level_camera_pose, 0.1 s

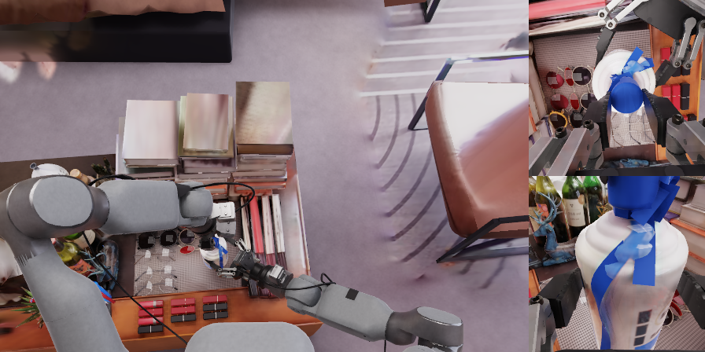R -139 1295 370, -84 22 49, 51 0 86, 77. L -137 1216 367, 2 100 1, 4 1 -100, 28. Camera 1480, 1 91 42, 100 -1 0
R465824342416522549551500586077 L466804342502600501504501400028

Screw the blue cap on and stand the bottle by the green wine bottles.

R464822342415521549550500587035 L464804341500600500446500416000
